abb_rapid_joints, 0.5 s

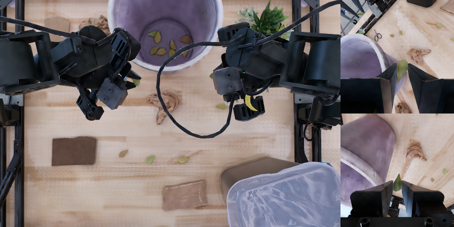R joints -15 85 96 -73 -1 -31, 81 -135 280, 10 45 -89, -94 -24 -22, 14. L joints 13 94 99 -59 9 52, 69 48 280, -2 -61 -79, -75 53 -39, 16. Camera -12 -25 856, 2 -1 -100, -1 -100 1
T_ROB_R: MoveAbsJ [-14.5,85.1,95.7,-73.5,-0.9,-31.2], vmax, fine, tool0;
T_ROB_R: g_MoveTo 13.7;
T_ROB_L: MoveAbsJ [13.1,94.0,99.0,-58.8,9.1,51.9], vmax, fine, tool0;
T_ROB_L: g_MoveTo 16.5;

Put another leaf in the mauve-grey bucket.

T_ROB_R: MoveAbsJ [-22.9,92.4,110.2,-73.5,-0.6,-28.4], vmax, fine, tool0;
T_ROB_R: g_MoveTo 0.0;
T_ROB_L: MoveAbsJ [19.9,98.6,110.3,-58.3,5.4,37.0], vmax, fine, tool0;
T_ROB_L: g_MoveTo 0.0;
